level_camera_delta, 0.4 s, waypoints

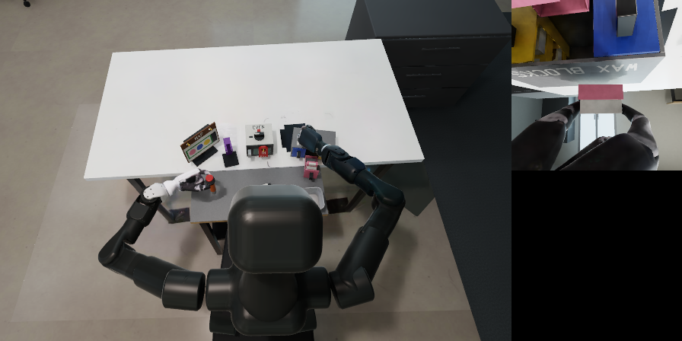R 208 1053 717, 22 57 79, -96 -1 28, 40, tips 0 89 169, 0 147 180, -12 94 122, -29 102 125, -46 106 121. L -181 1006 475, 91 2 -41, 41 -1 91, 22, tips -2 108 157, -2 156 162, 11 110 106, 31 106 108, 49 108 108. Camera 1174, -1 89 46, 100 1 0

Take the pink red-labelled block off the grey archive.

R391495398493490488460r500500500 L482492497500500500478t500500500
